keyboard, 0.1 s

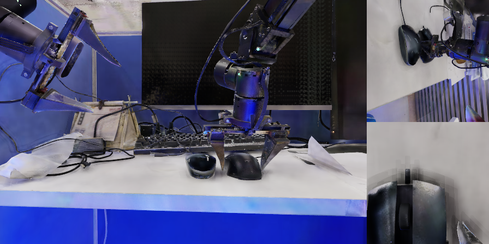R 121 105 472, 0 95 31, 100 -1 3, 75. L -136 -43 382, 79 48 38, 56 -82 -13, 87. Camera 120, 0 4 100, 100 -1 0

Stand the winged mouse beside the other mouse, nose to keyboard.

R> d1 r5 s2
